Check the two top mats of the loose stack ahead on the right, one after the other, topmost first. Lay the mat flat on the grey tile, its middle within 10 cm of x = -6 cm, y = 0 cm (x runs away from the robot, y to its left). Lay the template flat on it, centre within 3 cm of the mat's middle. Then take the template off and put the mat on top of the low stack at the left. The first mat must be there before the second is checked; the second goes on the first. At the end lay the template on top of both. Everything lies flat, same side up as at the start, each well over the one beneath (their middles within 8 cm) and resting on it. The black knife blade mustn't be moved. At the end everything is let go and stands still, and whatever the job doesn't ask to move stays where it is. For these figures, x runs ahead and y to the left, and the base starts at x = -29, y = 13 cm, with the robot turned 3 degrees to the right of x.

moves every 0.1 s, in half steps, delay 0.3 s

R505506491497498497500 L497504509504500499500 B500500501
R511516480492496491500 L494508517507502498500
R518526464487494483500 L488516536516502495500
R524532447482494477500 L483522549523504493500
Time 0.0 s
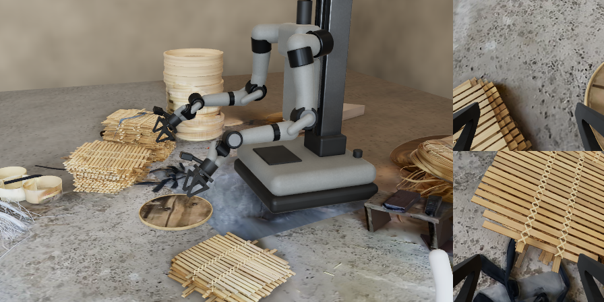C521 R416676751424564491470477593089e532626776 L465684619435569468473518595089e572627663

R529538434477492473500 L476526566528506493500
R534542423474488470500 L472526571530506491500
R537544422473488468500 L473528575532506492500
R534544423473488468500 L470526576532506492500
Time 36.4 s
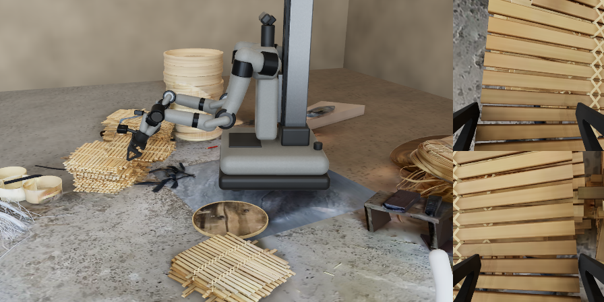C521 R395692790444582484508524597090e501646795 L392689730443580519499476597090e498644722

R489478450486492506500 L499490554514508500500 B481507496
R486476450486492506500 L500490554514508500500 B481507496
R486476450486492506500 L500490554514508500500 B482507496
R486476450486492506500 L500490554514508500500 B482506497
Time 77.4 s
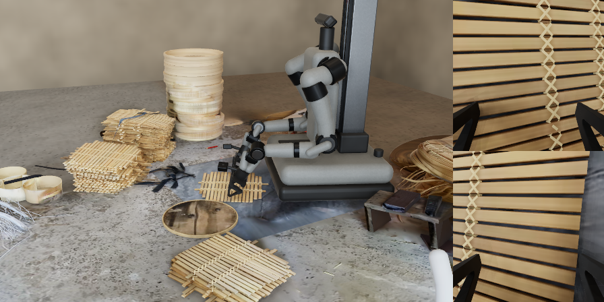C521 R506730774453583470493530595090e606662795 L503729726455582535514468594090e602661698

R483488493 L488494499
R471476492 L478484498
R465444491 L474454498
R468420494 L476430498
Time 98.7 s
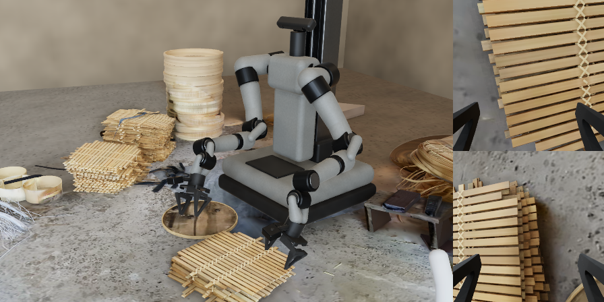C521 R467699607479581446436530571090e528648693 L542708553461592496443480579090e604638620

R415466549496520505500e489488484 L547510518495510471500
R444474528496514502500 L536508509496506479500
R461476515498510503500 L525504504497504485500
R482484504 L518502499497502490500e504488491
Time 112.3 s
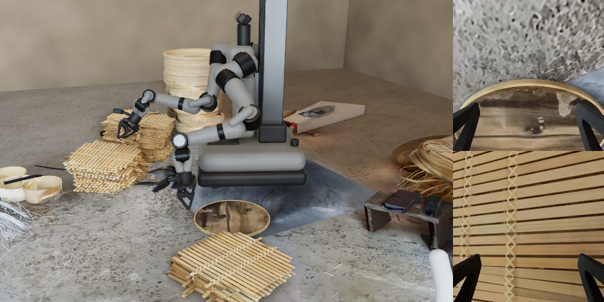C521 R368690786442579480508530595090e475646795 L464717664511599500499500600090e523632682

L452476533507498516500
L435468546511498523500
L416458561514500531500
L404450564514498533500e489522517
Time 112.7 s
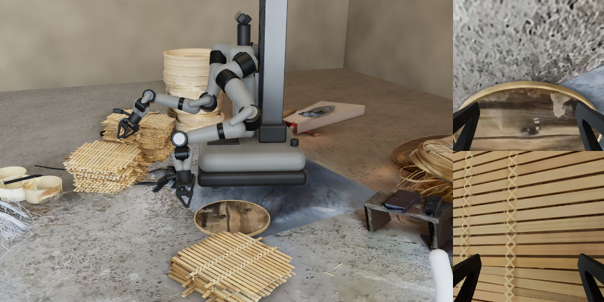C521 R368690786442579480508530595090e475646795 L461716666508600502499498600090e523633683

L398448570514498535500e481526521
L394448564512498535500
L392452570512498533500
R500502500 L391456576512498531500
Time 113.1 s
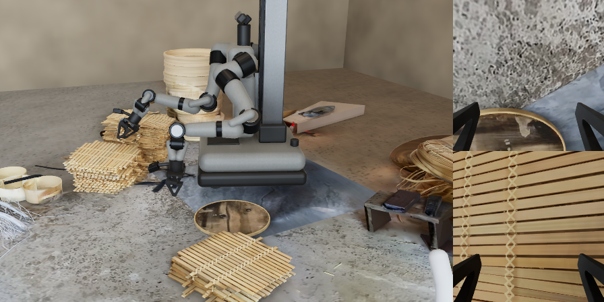C521 R368690786442579480508530595090e475646795 L446707679490599513499487599090e522637686

R500504500 L393464586510500527500
R498504500 L395468586509498525500
R498506500 L395474586507498520500
R500506502 L397482582503496516500e429516544
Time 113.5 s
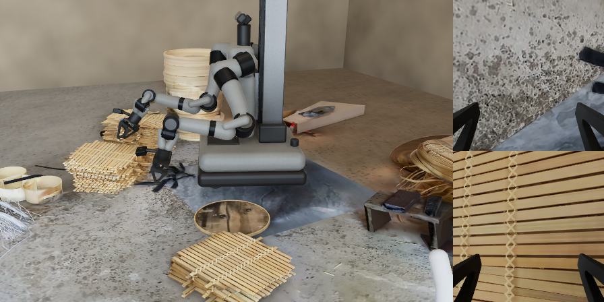C521 R368690786442579480508530595090e475646795 L426698693470593521502478598090e515643693

R498506500 L399486588503498514500e425510546
R498506500 L399484588503498512500
R498508502 L399486588503498512500
R498506502 L398486590503496512500
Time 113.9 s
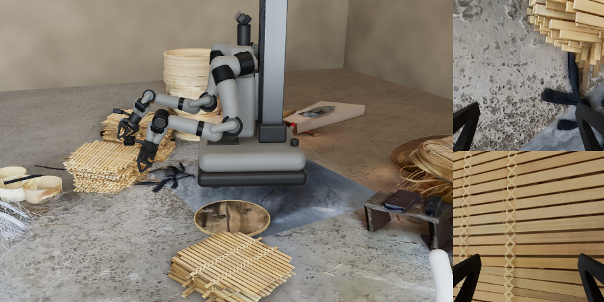C521 R368690786442579480508530595090e475646795 L405694714459587527505473596090e501648704

R498506500 L400486590501496512500
R498506500 L400486590501498512500
R498508500 L402484592503498512500
R498508502 L403484586501498512500e429472574
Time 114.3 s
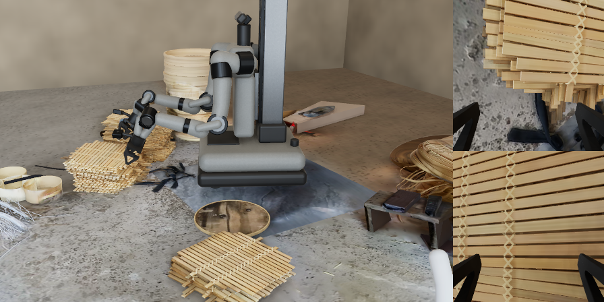C521 R368691786442579480508530595090e475646795 L389693730454584529506470595090e488648713

R498516502 L422496571501498510500e444476567
R498526502 L438506568506500508500
R500536502 L468522532
R500540502 L487530511
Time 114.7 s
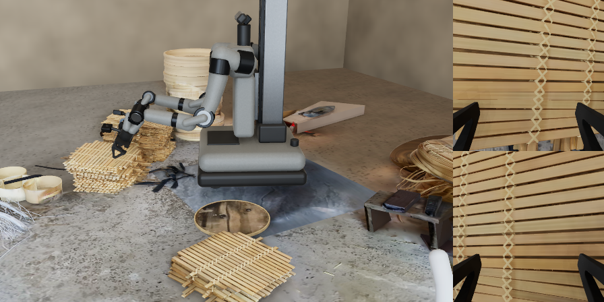C521 R368692786442579480508531595090e475646795 L371692747449581529507470595090e475643725

R500524502 L494518502
R500510502 L498510500
L496500502
L496500502
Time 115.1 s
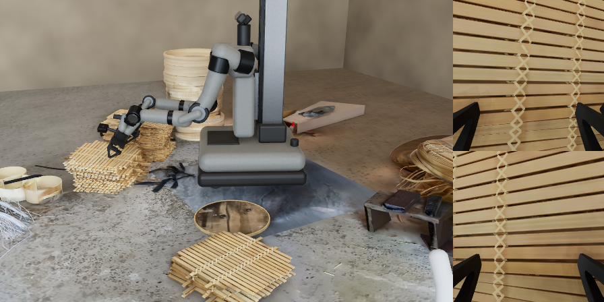C521 R368698786442579480508531595090e475646796 L365695753447579531507468594090e470640730

L498500502
L498500504
hold
hold
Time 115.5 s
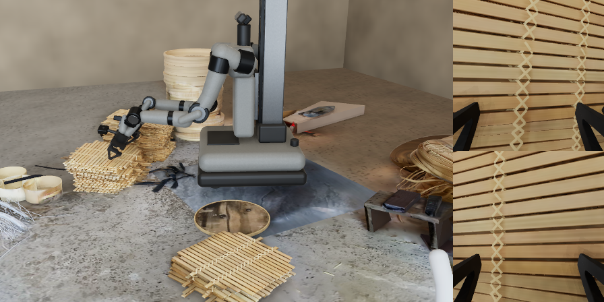C521 R368699786442579480508531595090e475646796 L365696753447579530507468595090e470640730

hold
hold
R502502496498498500500 L502502492
R505504490 L505506488
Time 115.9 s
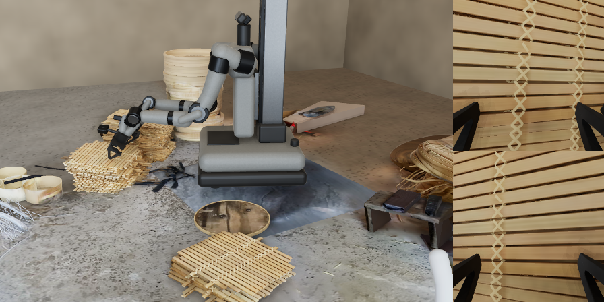C521 R368698786442579480508530595090e475646797 L365696753446579531507468595090e470640730

R509510486 L507508484
R509512485 L507510480
R509514485 L509512485
R507514490 L507512488
R506514492 L502510494
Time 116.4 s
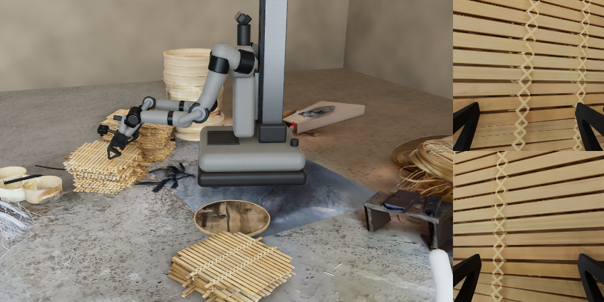C521 R368699785442578479507531595090e476646797 L365696751446579530508469595090e470640729

R506514494 L500510498
R504514496 L502512498
R504516496 L502512498
R504514496 L502512498
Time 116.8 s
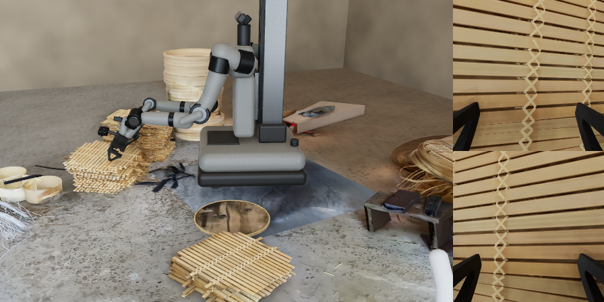C521 R368700784441578479507531595090e476647796 L366697750446578531508469595090e471641728

R504514496 L502514498
R506514496 L504514498
R506514496 L506514496
R506516496 L508514496
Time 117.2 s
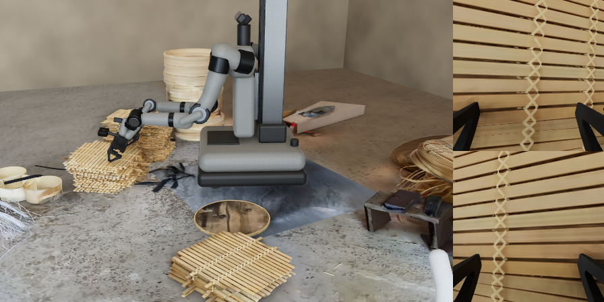C521 R368701784441578479507531595090e476647796 L365698750445578531508469595090e471641728

R508516496 L508514498e506510506
R508518496 L508516498
R510518497 L510514503
R510518497 L510516501
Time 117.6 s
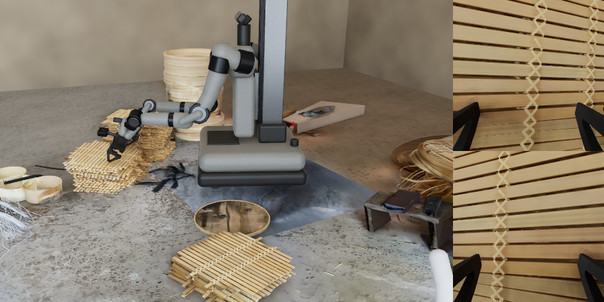C521 R367701783440578479507531595090e476647796 L365698750445578530508469595090e471640728

R510518497 L510516501
R510518497 L510516501
R500500500500500500500 L500500500500500500500
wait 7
R506506496 L506506500
R512512495500500496500 L510510499500500498500
R523516491500498494500 L523514491500496496500
R531514484500494496500 L531512484500494496500
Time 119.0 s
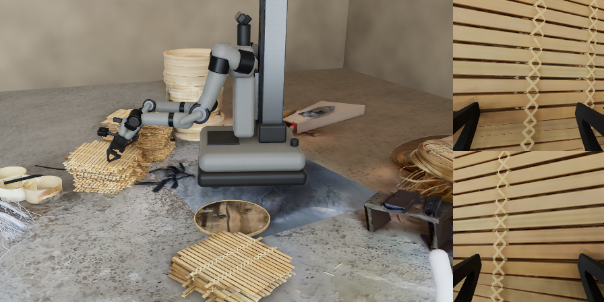C521 R367701784440577479507531595090e476647796 L365698750445578530509470595090e471641729

R537514478498492496500 L541516476498492498500
R537514480500494496500 L542514470498492498500
R537514482500494496500 L546516469498490498500
R539514478500492498500 L544514467496490498500e545534511
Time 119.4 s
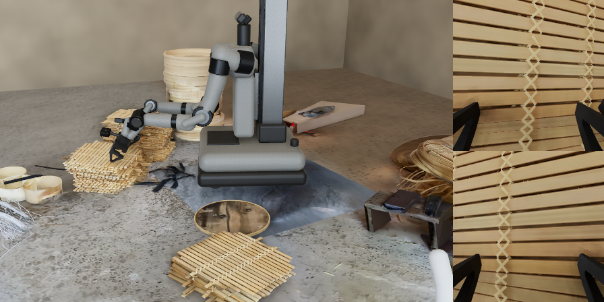C521 R370701782441578478505531595089e478648796 L369699750445577530507468595090e475644729

R539514482500492498500 L546516471496490498500e545534515
R539516482500492496500 L542514472498490498500
R531514486500494496500 L533512482500494498500
R523512487 L525512481498494498500
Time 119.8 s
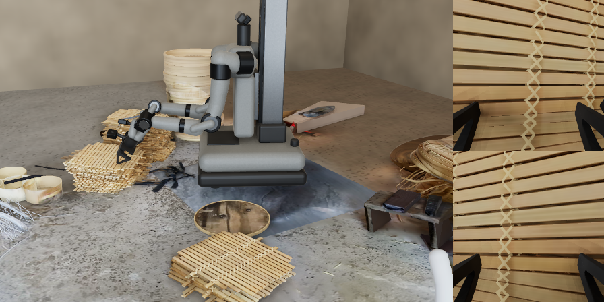C521 R376701778442578476500530595089e483651796 L376699745443578527502468595089e483651729

R512502497 L511502489e505506514
R504490502 L500490494496500496500e493500518
R485476517500502498500e486492491 L479474489
R468464530e472486494 L459458484500502502500
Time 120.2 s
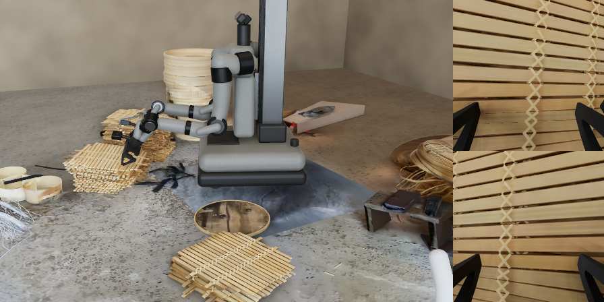C521 R380701775443578474498530595089e486652796 L381700743442577525499468595089e488654731

R449470547 L442464461
R439478552 L437476446
R441494555 L442492432
R445500557 L442490426496500504500
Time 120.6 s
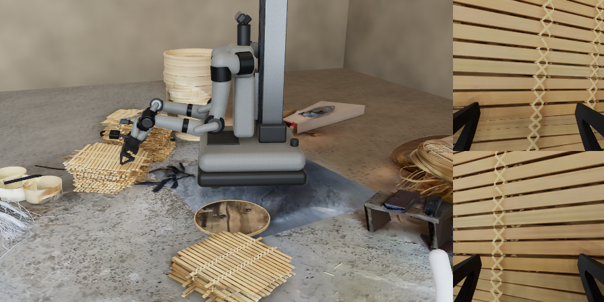C521 R378699779446580474499530595089e484651796 L379697741445579526499468595089e485652731

R455498545 L449486443496500506500
R460490534 L457484455496498506500
R475490515 L473488476
R488494503 L485492487
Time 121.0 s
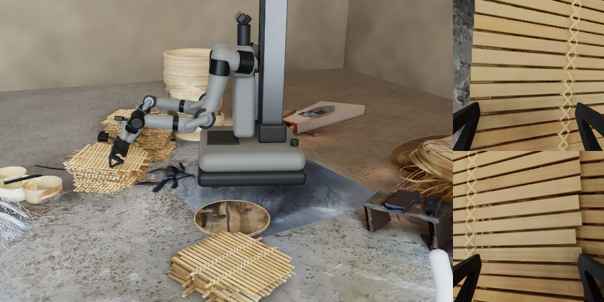C521 R368700790446580474499530595089e475647801 L370697730446579527499467595089e476644725

R496498500 L488490491
L490492491
L490492493
R496498500 L490492491
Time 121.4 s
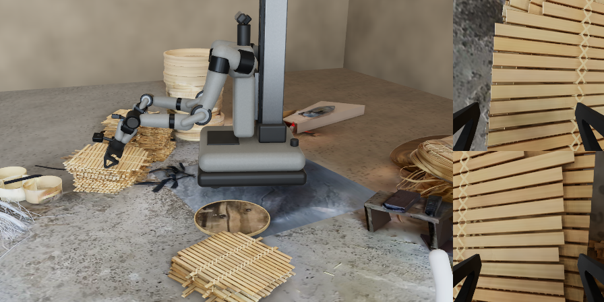C521 R365698793445579474499530595089e471645803 L366696727445579526499468595089e472641723

L492494494
L496496496
hold
hold
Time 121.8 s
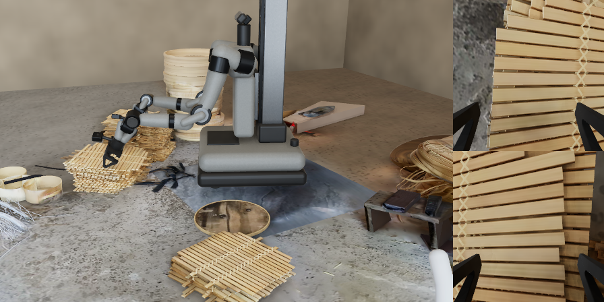C521 R364698793445579474498530595089e471645804 L365695726444579525499469595089e472640723

hold
R502512500 L502514500
R506522500498502500500 L504524502500502500500
R508526496 L504526506
R506522492 L504522506
R507520490 L501514512
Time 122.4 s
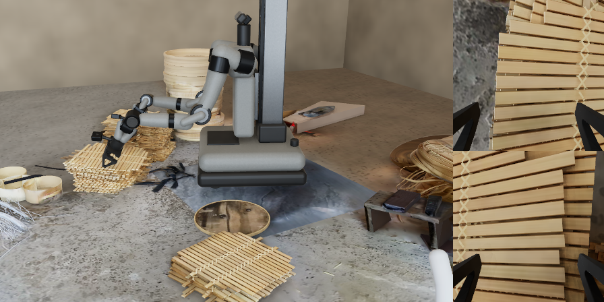C521 R364699793444579474498530595089e471645804 L365696725443578525499469595089e472640723

R504514492 L501510514
R503506486 L501508522
R501504478 L500508528
R504504474 L500506534
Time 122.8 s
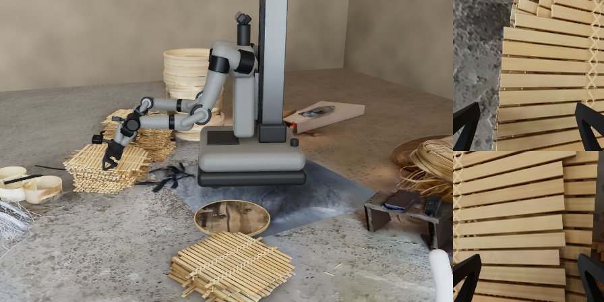C521 R364702793444579474499530595089e471645804 L365699725443578525499469595089e472640723

R504506472 L500504530
R504502466 L502504534
R505500454 L501504546
R505498448 L501502554
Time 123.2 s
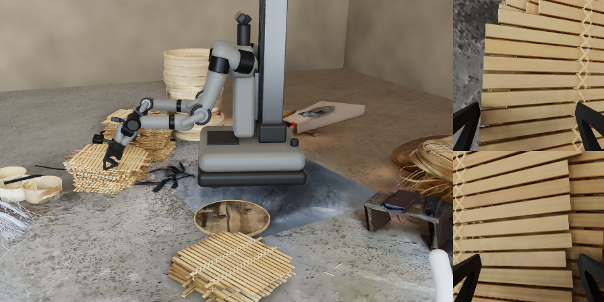C521 R364702791444579475500531595089e471645802 L365699728443578525499469595089e472641725

R506496440494496500500 L500502566506504500500
R505494442492494500500 L498500564508506500500
R503494444490494499500 L498498564512508501500
R503486444488492499500 L498492564512508501500
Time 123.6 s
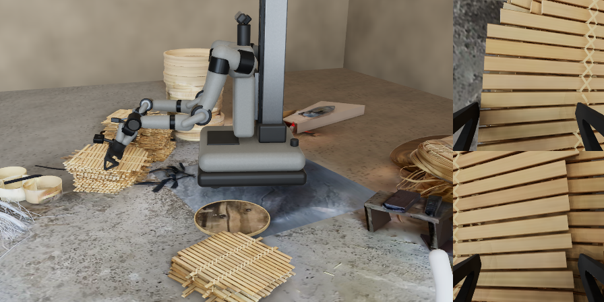C521 R364702790443580480502526596090e471644800 L365700728443580519496474596090e472642726

R503480444488492499500 L498484564512508501500
R501456446488492501500 L498462564512510501500
R499434446488492501500 L496442564514510501500
R497434446488492501500 L494442564514508501500
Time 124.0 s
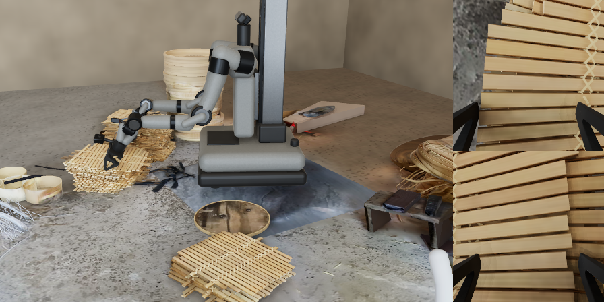C521 R364702790443580481503525597090e471644799 L366700728443580517495475597090e472642727

R497446444486492503500e496496492 L496452562514508501500
R497462446488492503500e498498496 L496470564516510501500
R499476448488492501500 L496484566516510501500
R501486448488492501500 L498492566516510501500
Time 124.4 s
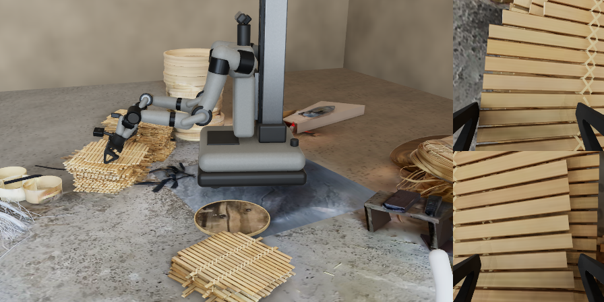C521 R365695790444581481504525597090e472644799 L366692728443581517495476597090e473642727

R499486448488492501500 L498494566516510501500
R499484448486492501500 L498496566516510501500
R499484448488492501500 L498496566516510501500
R499486448486492501500 L498494566516510501500
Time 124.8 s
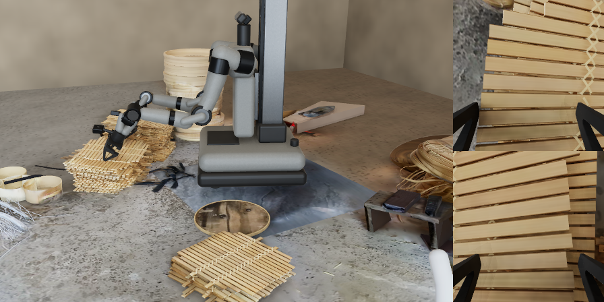C521 R365693790444581482504525597090e472644799 L365689728443580517495476597091e473642727

R499486448486492501500 L498494566516510501500
R499486448486492501500 L498494566516510501500 B496501499
R499484448488492501500 L498496566516510501500 B492502497
R499484448488492501500 L498496566516510501500 B487504496
R499484448488492501500 L498494566516510501500 B483505496
R499486448486492501500 L498494566516510501500 B482506496
R499484448486492501500 L498494566516510501500 B481506496
R499484448486492501500 L498494566516510501500 B481506496
R499484448488492501500 L499496566516510501500 B481506496
R499486448488492501500 L499496566516510501500 B481507496
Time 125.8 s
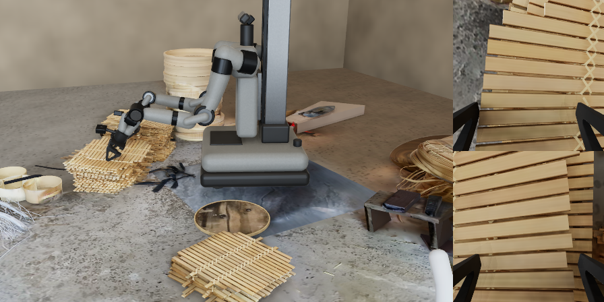C521 R369693790444581482505525597090e476644798 L369689728443580517495476597091e476642727

R498484448486492501500 L499494566516510501500 B482507496
R498484448486492501500 L499494566516510501500 B482507496
R498486448486492501500 L499496566516510501500 B482506496
R498484448486492501500 L499496566516510501500 B481506496
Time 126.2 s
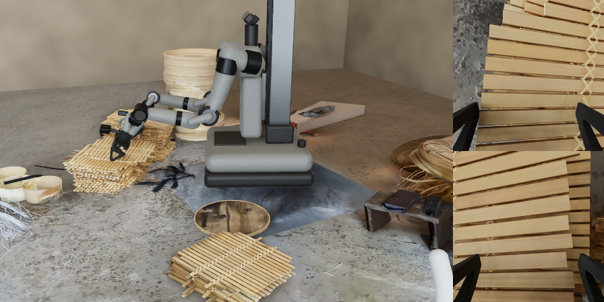C521 R374693790444581483505525597090e481644798 L374689728443580518496476597091e480642726

R498484448488492502500 L499494564516510501500 B481506496
R498484448488492502500 L500494564516510501500 B481506496
R498484448486492502500 L500494566516510501500 B481506496
R498484448486492502500 L500494566516510501500 B482506496
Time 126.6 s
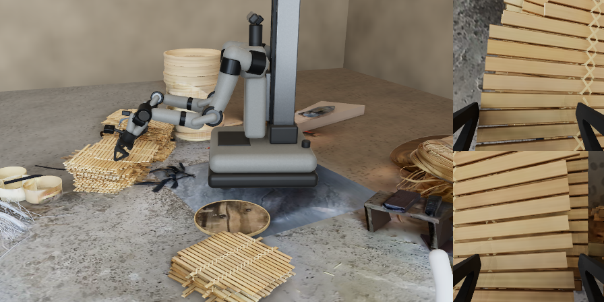C521 R380693790443581483506525597090e487644796 L378689728443580518497476597091e485642725

R498484448486492502500 L500494564516510500500 B482506496
R497484448486492502500 L500496564516510500500 B482507496
R497484448486492502500 L500496566516510500500 B481507496
R497484448486492502500 L500494566514510500500 B481507496
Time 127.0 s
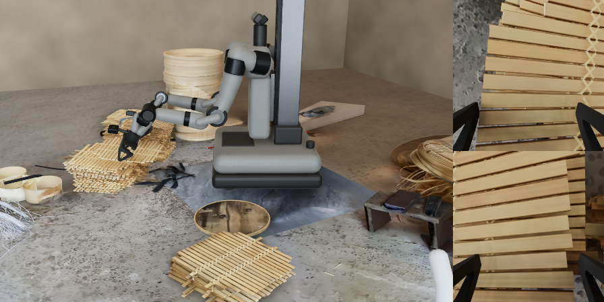C521 R384693790443581484507525597090e491644796 L382689728443580519498476597091e489642724

R497484448486492502500 L501494564516510500500 B481506496
R497484448486492502500 L501496566516510500500 B481506497
R497484448486492502500 L501496566516510500500 B481506496
R497484448486492502500 L501494564516510500500 B481506496
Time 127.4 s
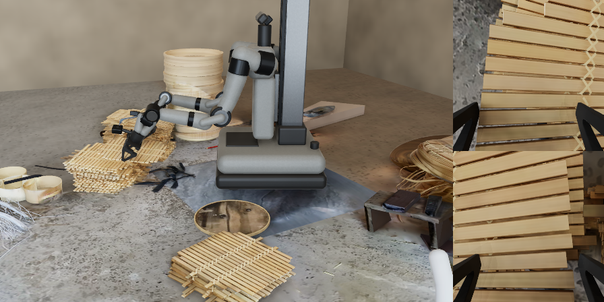C521 R389693789443581484508525597090e496644794 L387689728443580519499476597091e494642723

R497484448486492502500 L501494564514510500500 B481506496
R497484448486492502500 L501494566516510500500 B482506496
R496484448486492502500 L501496564516510500500 B482506496
R496484448486492502500 L502496564516510500500 B482507496
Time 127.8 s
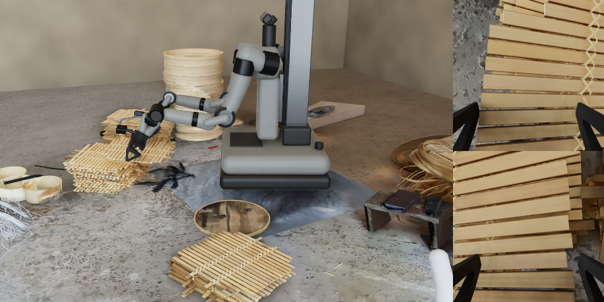C521 R394693789443581485509525597090e501644793 L391689727443580519500476597091e498642722

R496484448486492502500 L502494564516510500500 B481507496
R496484448486492502500 L502494566516510500500 B481507496
R496484448486492504500 L502494566516510500500 B481506496
R494484448486492504500 L502496564514510500500 B481506496
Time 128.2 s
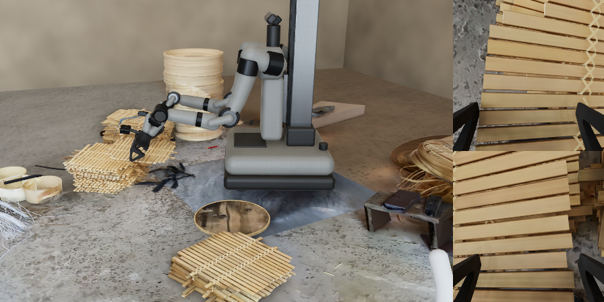C521 R399693789443581485510525596090e506644792 L396689727444580520500476597091e502642721

R494484448488492504500 L502496564514510500500 B481506496
R496484448488490502500 L502496564516510500500 B481506496
R496486446488490502500 L502494564516510500500 B481506496
R495486446488492502500 L503494564516510500500 B482506496
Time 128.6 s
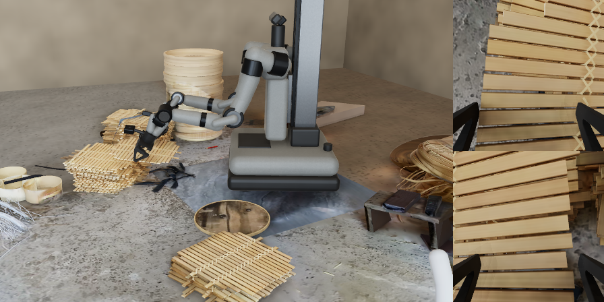C521 R404693789443581486510525596090e511644791 L400689727444580520501476597091e507642719

R495486448488492502500 L503494564516510500500 B482506496
R495486448488492502500 L503496564514510500500 B482506496
R495486448488492502500 L503496564514510500500 B482507496
R495486448486492502500 L503494566516510500500 B481507496
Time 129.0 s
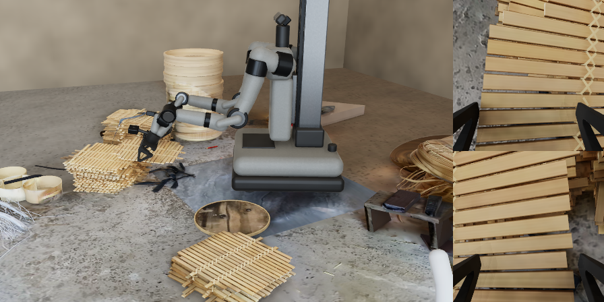C521 R409693788443581486511525596090e516644790 L405689727444580521502476597091e511642718

R495486448486492502500 L503494564516510500500 B481507496
R495484448488492502500 L503496564516510500500 B481506496
R495486448488492502500 L504496566516510500500 B481506496
R495486448488492502500 L504494564514510500500 B481506496
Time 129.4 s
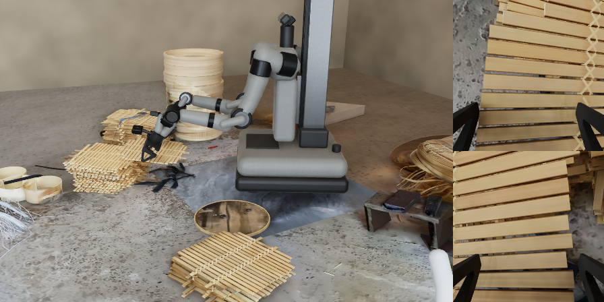C521 R414693788443581487512525596090e521644789 L409689726444580521503476597091e515642717

R494486448488492502500 L504494566516510500500 B481506496
R494486448486492502500 L504494564516510499500 B481506496
R494486448488492502500 L504496566516510499500 B481506496
R494486448488492502500 L504496564516510499500 B482507500
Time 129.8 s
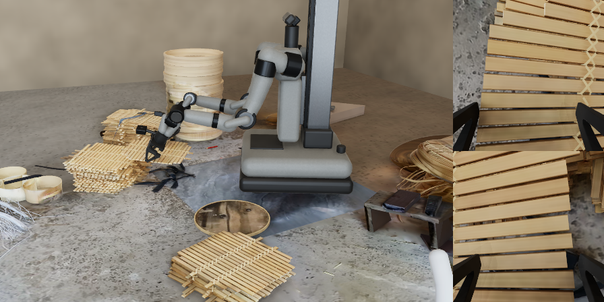C521 R419693788442581487513525596090e526644787 L413689726444580522504476597091e520642716

R494486448486492503500 L504494564514510499500 B482508504
R494486448486492503500 L504494564514510499500 B483508507
R494486448488492502500 L504496564516510499500 B483508507
R494486448488492502500 L504496564516510499500 B483508508
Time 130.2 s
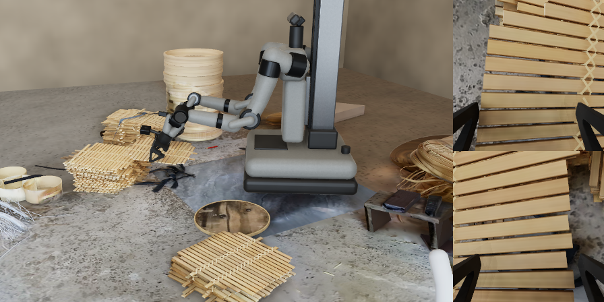C521 R424693787442581487514525596090e531644786 L418689725445580522504476597091e524642714

R494486446486492502500 L504494566516510499500 B483509509
R495486448486492502500 L504494564514510500500 B483509509
R495486448488492502500 L503494564514510500500 B482509509
R495486448488492502500 L503496564516510500500 B482509509
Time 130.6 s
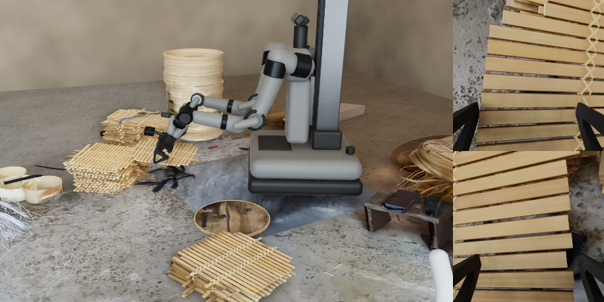C521 R428693782443581487512525596090e535644783 L423689721444580521503476597091e529642711

R495486446486492502500 L503496564516510500500 B482509508
R496486448486492502500 L503496564514510500500 B483509508
R496486448488492502500 L502494566514510500500 B483508508
R496486448488492502500 L502494566516510500500 B483508508
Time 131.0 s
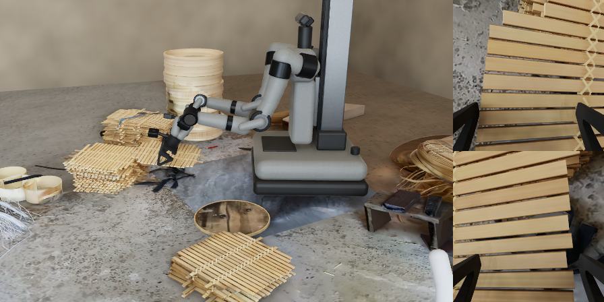C521 R432693777443581486510525596090e539644779 L428689715444580520501476597091e534642708

R496486448486492502500 L502496564516510500500 B483508509
R497486448486492502500 L501496564514510500500 B483509509
R497486448488492502500 L501494566514510500500 B483509509
R497486448488492502500 L501494564516510500500 B482509509
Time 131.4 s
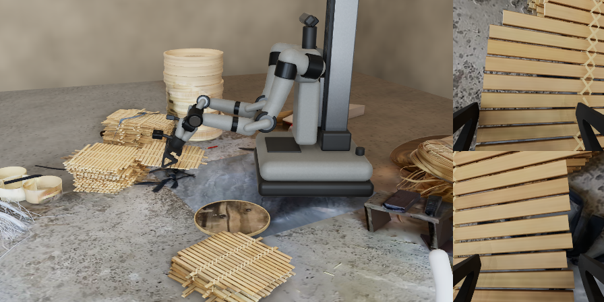C521 R436693772443581485509525597090e543644776 L433689710443580519499476597091e540642704

R497486448486492502500 L500496564516510500500 B482509508
R498486448488492502500 L500496566516510500500 B482508508
R498486448488492502500 L500494566514510500500 B483508508
R498486448488492502500 L500494564514510501500 B483508509
